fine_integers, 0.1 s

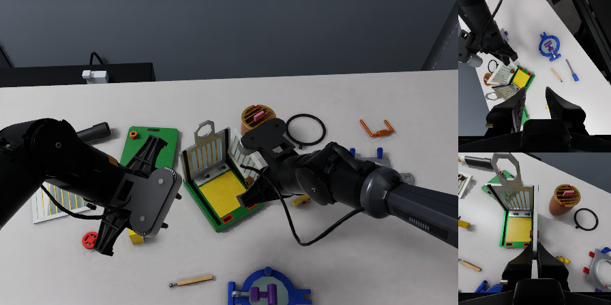R 371 -74 109, 50 27 -82, 49 -87 1, 6. L 271 92 203, 13 -49 -86, -79 47 -39, 37. Camera -8 16 719, 59 -4 -81, -6 -100 0
37079,-7406,10904,-27771,-7272,-8712,571,27062,9190,20334,13509,-25882,7804,3744

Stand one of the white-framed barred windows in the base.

37008,-7510,10573,-27761,-7246,-8635,0,27057,9187,20325,13509,-25879,7803,3798
